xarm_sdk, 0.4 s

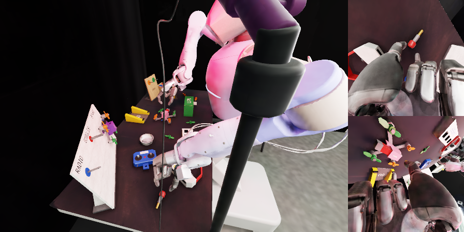R 420 -50 112, 6 35 -94, -98 20 1, 42, tips -55 -63 201, -51 -114 201, -28 -74 101, -8 -76 93, 11 -84 84. L 323 489 44, 11 51 -86, 98 -22 0, 41, tips -51 70 197, -49 121 196, -28 79 96, -7 80 91, 13 87 82. Camera 236 816 597, 12 -82 -55, -99 -15 0
right.set_servo_cartesian([420.4, -50.4, 112.0, 179.5, 20.7, -101.4])
right.set_gripper_position(382)
right.move_thumb(-54.7, -62.7, 200.5)
right.move_index(-50.8, -114.2, 201.2)
right.move_middle(-28.1, -74.5, 100.9)
right.move_ring(-8.4, -76.1, 92.8)
right.move_little(11.3, -83.9, 83.7)
left.set_servo_cartesian([323.3, 488.9, 43.9, 179.8, -31.2, 77.6])
left.set_gripper_position(354)
left.move_thumb(-50.7, 70.3, 196.6)
left.move_index(-49.2, 121.2, 196.1)
left.move_middle(-27.7, 78.8, 96.3)
left.move_ring(-6.8, 80.2, 90.7)
left.move_little(12.5, 86.6, 82.2)

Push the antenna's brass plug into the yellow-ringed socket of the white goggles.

right.set_servo_cartesian([420.1, -50.2, 112.0, 179.4, 20.7, -101.5])
right.set_gripper_position(401)
right.move_thumb(-54.5, -63.2, 200.5)
right.move_index(-50.5, -113.6, 201.0)
left.set_servo_cartesian([328.0, 496.8, 26.1, 179.8, -31.3, 76.7])
left.set_gripper_position(346)
left.move_thumb(-50.8, 70.0, 196.6)
left.move_index(-49.0, 120.7, 196.0)
